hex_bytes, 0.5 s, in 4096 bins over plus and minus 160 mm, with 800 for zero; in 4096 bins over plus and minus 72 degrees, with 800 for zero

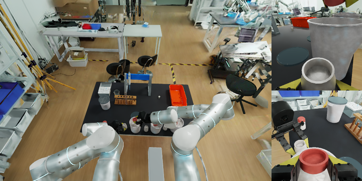R -1 1098 629, -75 62 25, 32 1 95, 42. L -104 1206 619, 80 50 33, 38 0 -92, 41. Camera 1269, 0 75 67, 100 0 0

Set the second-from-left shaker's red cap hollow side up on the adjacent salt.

7778108D47FD803801B4A76681788C7FC8007FFB39
